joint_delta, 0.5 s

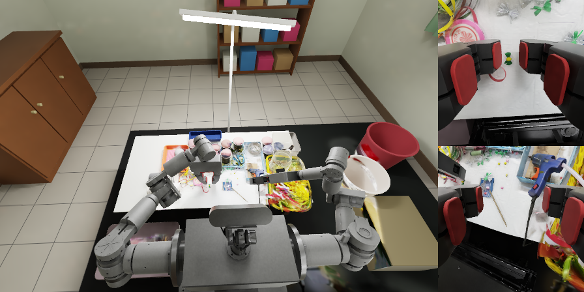R joints 160 -64 -99 -111 78 130 49, 414 -195 163, 38 43 -82, 24 -90 -36, 106. L joints -152 -108 147 -63 -42 105 -62, 491 101 39, 7 -6 -100, -9 -99 5, 39. Camera -127 54 1184, 62 -2 -79, -4 -100 -1

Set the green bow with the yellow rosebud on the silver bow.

R500500500500500500500499 L508502504495503499496496
